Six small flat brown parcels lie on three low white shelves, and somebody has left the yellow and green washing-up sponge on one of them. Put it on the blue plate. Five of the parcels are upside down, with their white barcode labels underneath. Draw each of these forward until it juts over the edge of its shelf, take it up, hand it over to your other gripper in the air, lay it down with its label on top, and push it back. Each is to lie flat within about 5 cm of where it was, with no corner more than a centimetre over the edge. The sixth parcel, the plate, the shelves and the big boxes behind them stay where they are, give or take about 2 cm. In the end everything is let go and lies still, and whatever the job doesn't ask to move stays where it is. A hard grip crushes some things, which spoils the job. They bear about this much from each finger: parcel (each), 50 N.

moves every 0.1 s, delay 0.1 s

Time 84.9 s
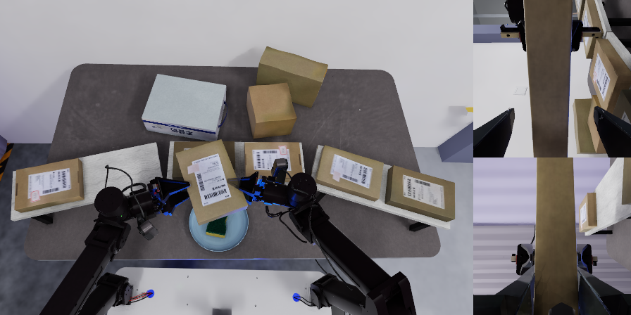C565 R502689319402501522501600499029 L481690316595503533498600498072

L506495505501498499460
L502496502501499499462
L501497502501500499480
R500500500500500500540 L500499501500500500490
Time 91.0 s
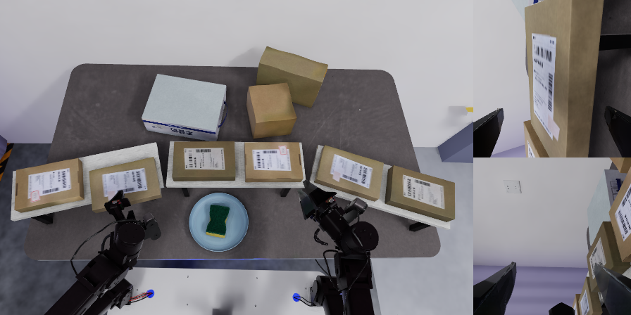C565 R551690318442501581503600501071 L429720317478544587513590458091

L495491520494502500500
L495500527496503502500
L496504531497503502500
L496501533499503501500
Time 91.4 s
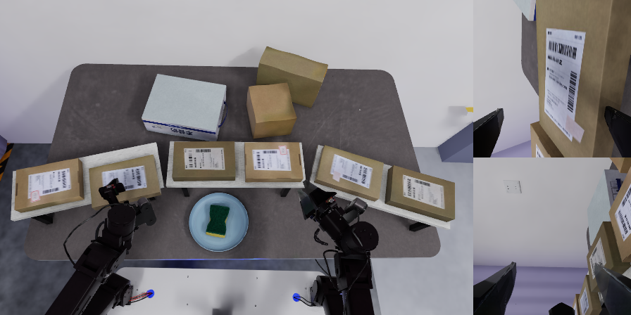C565 R551690318442501581503600501071 L426716325477549584514587453091

L497500527499503500500
L499500520499503500500
L502502507499503501500
L503503498
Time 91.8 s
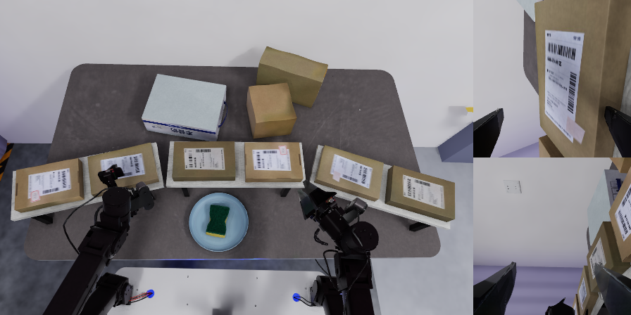C565 R551690318442501581503600501071 L424716334477549584514587453092

L506500482
L508500469497502500500
L505496465496500500500
L501492466495500501500
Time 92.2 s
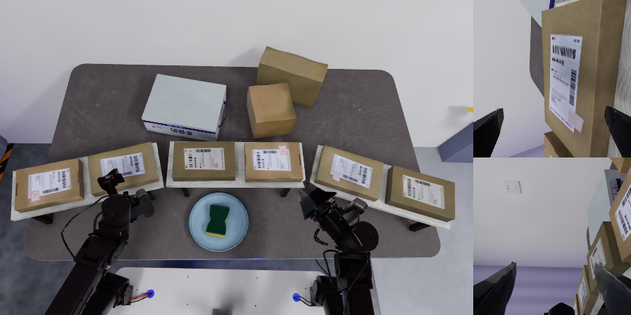C565 R551690318442501581503600501071 L426712328480546586513589455092

L499493476495500501500
L499499486496500501500
L500506493496500501500
L500505496497500501500
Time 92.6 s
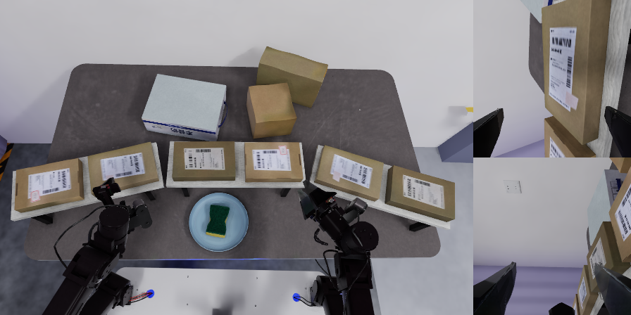C565 R551690318442501581503600501071 L426708321479548585513588454092

L500504498
L500504498
L501505498
L501505498
